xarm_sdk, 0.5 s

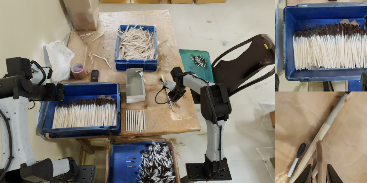R 423 -219 36, 7 6 -100, 67 -74 0, 19. L 270 376 355, 48 0 -88, 2 -100 1, 98. Camera -112 26 950, 55 -2 -84, -2 -100 1
right.set_servo_cartesian([423.4, -218.6, 36.2, 179.9, -5.3, 42.3])
right.set_gripper_position(165)
left.set_servo_cartesian([270.3, 376.5, 354.7, 179.3, -28.6, 1.4])
left.set_gripper_position(849)

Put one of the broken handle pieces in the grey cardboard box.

right.set_servo_cartesian([420.6, -218.0, 22.0, 180.1, -5.2, 42.2])
right.set_gripper_position(167)
left.set_servo_cartesian([270.3, 376.3, 354.8, 179.2, -28.6, 1.4])
left.set_gripper_position(850)
